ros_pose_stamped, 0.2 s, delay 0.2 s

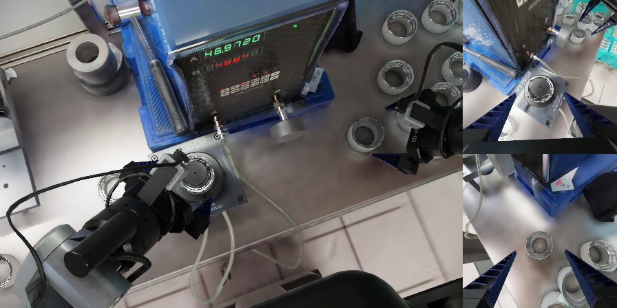R 302 -365 66, 41 50 -77, 77 -63 0, 103. L 332 45 158, 36 -58 -73, -85 -52 -1, 103. Camera 202 7 926, 19 -7 -98, -35 -94 0
right_pose: {position: {x: 0.3020, y: -0.3649, z: 0.0663}, orientation: {x: -0.849, y: -0.401, z: -0.309, w: 0.148}}
right_gripper: {position: 0.1034}
left_pose: {position: {x: 0.3319, y: 0.0453, z: 0.1584}, orientation: {x: 0.811, y: -0.455, z: 0.323, w: 0.177}}
left_gripper: {position: 0.1034}

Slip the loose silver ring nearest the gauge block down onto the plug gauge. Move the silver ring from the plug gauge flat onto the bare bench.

right_pose: {position: {x: 0.3020, y: -0.3638, z: 0.0643}, orientation: {x: -0.850, y: -0.403, z: -0.307, w: 0.146}}
left_pose: {position: {x: 0.3310, y: 0.0435, z: 0.1574}, orientation: {x: 0.810, y: -0.457, z: 0.321, w: 0.179}}
